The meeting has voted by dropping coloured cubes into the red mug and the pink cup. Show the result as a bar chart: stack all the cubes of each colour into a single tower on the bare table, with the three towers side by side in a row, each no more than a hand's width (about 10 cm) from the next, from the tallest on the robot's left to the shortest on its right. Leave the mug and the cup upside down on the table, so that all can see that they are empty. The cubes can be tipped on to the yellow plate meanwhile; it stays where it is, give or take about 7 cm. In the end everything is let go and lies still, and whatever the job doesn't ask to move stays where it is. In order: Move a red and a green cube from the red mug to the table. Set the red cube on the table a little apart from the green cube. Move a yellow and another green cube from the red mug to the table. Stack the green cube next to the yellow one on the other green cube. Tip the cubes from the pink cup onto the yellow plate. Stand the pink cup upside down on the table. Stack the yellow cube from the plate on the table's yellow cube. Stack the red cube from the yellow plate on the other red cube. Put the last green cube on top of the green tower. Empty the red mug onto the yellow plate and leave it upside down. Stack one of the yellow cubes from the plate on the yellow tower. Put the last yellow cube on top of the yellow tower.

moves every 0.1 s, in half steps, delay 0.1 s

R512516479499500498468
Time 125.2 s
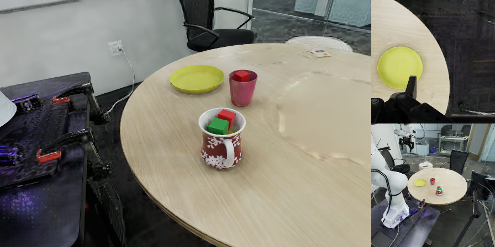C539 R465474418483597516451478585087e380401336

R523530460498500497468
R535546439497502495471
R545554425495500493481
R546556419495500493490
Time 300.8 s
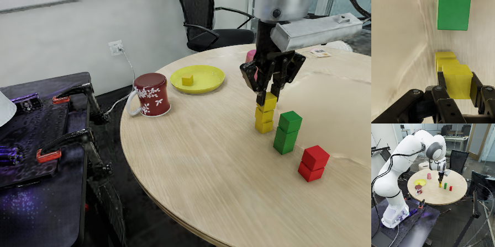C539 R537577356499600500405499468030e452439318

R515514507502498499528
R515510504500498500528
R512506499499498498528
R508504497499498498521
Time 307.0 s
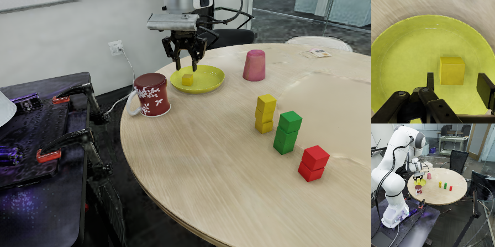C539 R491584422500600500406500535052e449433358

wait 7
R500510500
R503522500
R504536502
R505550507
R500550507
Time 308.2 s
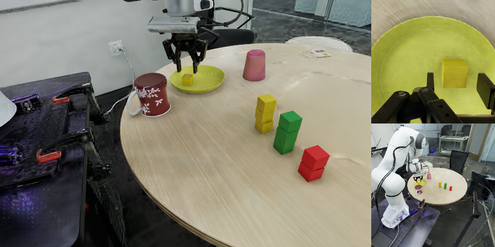C539 R492587421500600499406500535052e450435359

R497548507
R499532506
R502518506
R505508507
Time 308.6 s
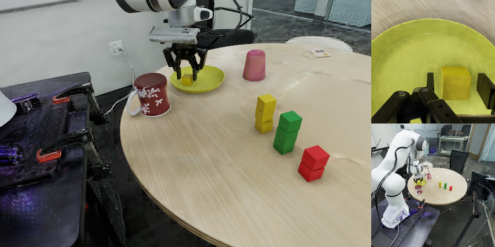C539 R491593421499600500406500535052e452438360

R505502507
R503502505502502499460
R502502503500502500460
R501504502500502500460
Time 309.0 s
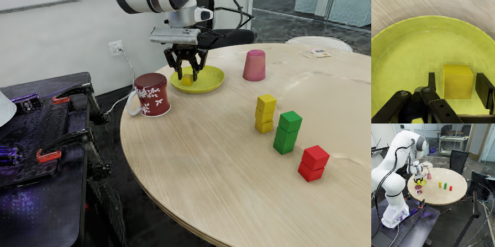C539 R491593422500600500406500535045e452439360

R500504500500500500460
R500502500500500500469
R498502501500500500470
R498502501500500500470
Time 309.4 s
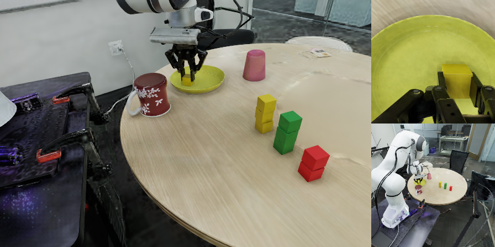C539 R492593422500600500406500535030e452439361

R498502501500500500470
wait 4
R495476496
R491452494
R495428486500492500490
R500408478500484500490
R512414448498476501490
R524428420495472503490
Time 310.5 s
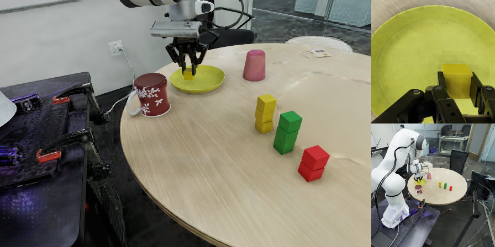C539 R494587423502600502405501532030e451436358

R526446408495472506490
R527456406495474506490
R526460408496476508490
R524460415496478508490
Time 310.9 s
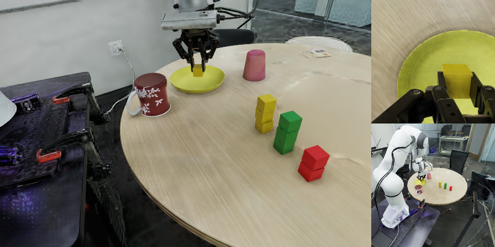C539 R502581412503600502402503520030e449432350

R525458417496478508490
R527456416497478507490
R524458420496480505490
R529458419496480505490e477472460
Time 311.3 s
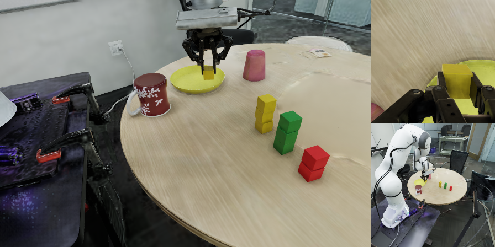C539 R509578401503600502401503511030e449431342

R531458418497480507490
R530458423496480508490
R533458421497480507490
R534460423497480507490
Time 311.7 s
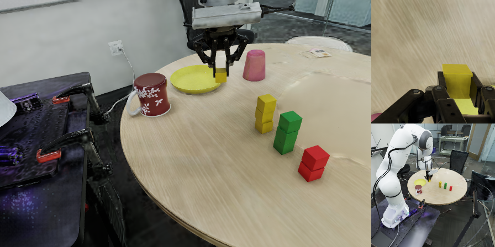C539 R516575389503600501400503503030e448429336

R532462427497480507490
R533462426497480507490
R535464424499478508490
R534464430500478507490
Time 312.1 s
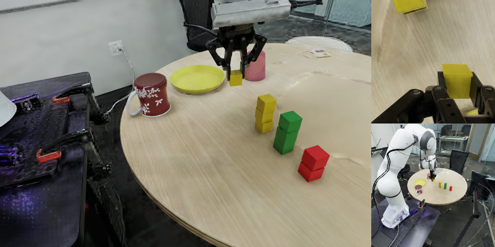C539 R524572377503600500400503495030e448429331

R535468432500478507490
R533474438501478509490
R528480449501480509490
R523484460504482509490
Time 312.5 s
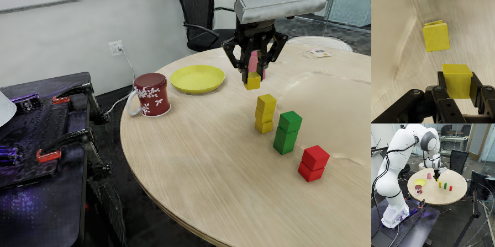C539 R531568366504600498401503486030e447429326

R511488478504486509490
R509492484504484509490
R505494489504482509490
R505496489504482509490
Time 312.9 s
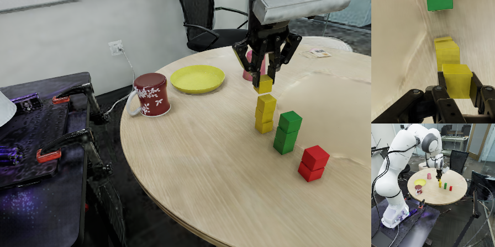C539 R535568360503600498402503480030e448431323

R505496489503484508490
R504496488503484508490
R504496488503484508490
R504494488503484508490
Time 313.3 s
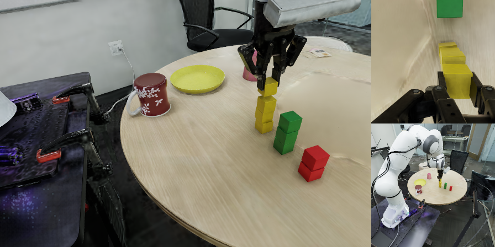C539 R537568359503600498404503474030e449432322

R502494489503486508490
R498492494503490508490
R494492499503492508490
R491490501503494508490
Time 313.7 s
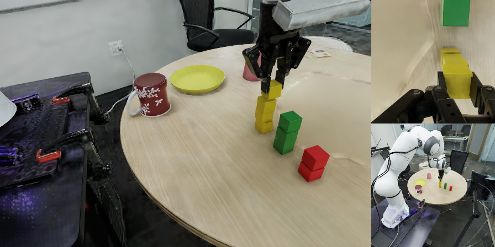C539 R539569357503600499405502470030e449433321

R491490501502494506490
R491488501502494506490
R493490500503496505490
R494492502
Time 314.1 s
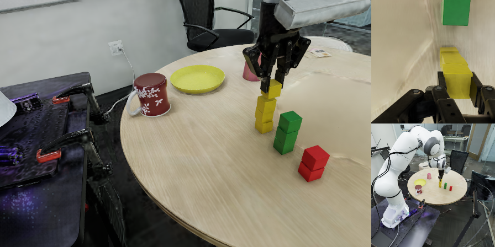C539 R539568357501600499405501468030e449434320

R496496501
R497498502
hold
hold
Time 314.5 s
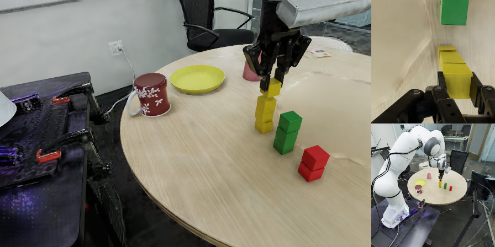C539 R538568357500600500405500468030e449433320

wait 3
R503514500
R506528501
R506526501
R509522499
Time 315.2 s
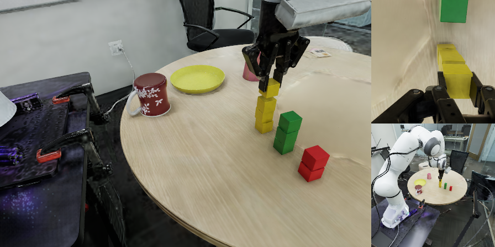C539 R537569357499600501405499468030e449434319

R510514498
R512508496
R512506496497498495528
R512504496497498495528
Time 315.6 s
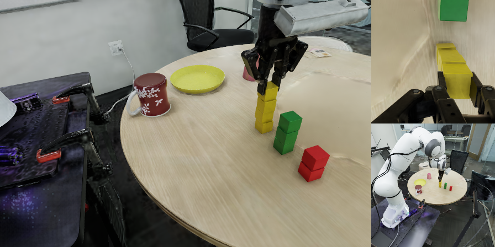C539 R537570358498600501405499468030e450435319

R510504498498498497528
R508504497498498497521
R506504498498500497512
R503504498
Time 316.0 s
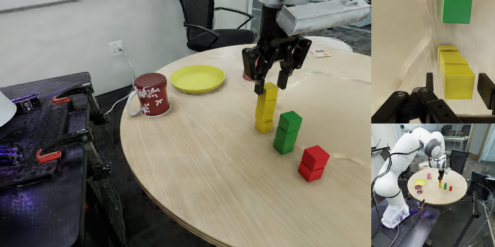C539 R538571357499600500406499467058e451435320

hold
hold
hold
hold
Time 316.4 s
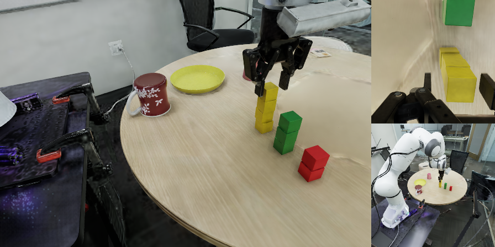C539 R539571357500600500406500467057e451436320

hold
hold
hold
R490482500
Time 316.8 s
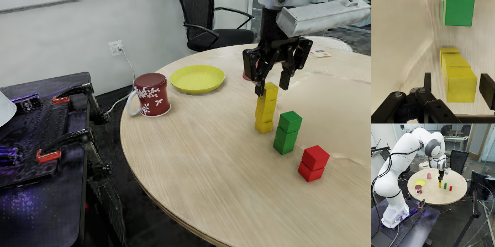C539 R539571357500600500405500468057e451436320

R483464500
R482434498
R479404498
R469396495500500503530
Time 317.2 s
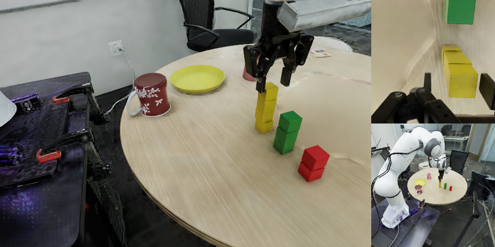C539 R540566358502600500405502468057e449433320

R457398491499500506530
R442392487500498507527
R432384486499496508519
R431378485499496508510
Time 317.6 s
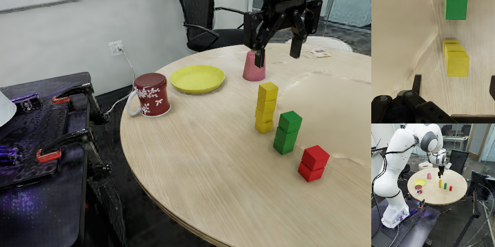C539 R539554358504600501405504469081e442426321

R434378485499496508500
R442412487499494508500
R450448488499494508500
R455478492499494508500
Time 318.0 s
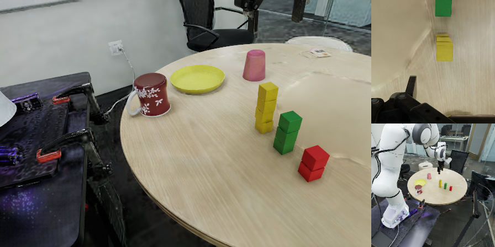C539 R536538357504600500405504469087e433417323

R461496496500496510500
R466498497501496509500
R472496498501496509500
R478492496502496506500
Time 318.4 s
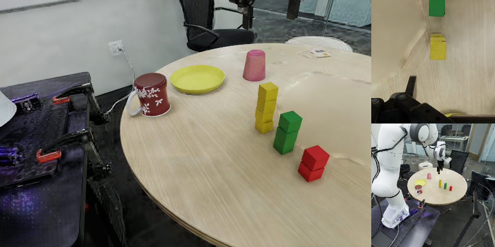C539 R533538357502600500405502469087e431416324

R486490498
R492492499
R496496501
hold
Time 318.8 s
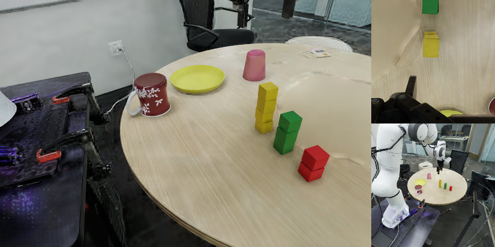C539 R530536356500600500406500467087e429415324

hold
hold
hold
hold
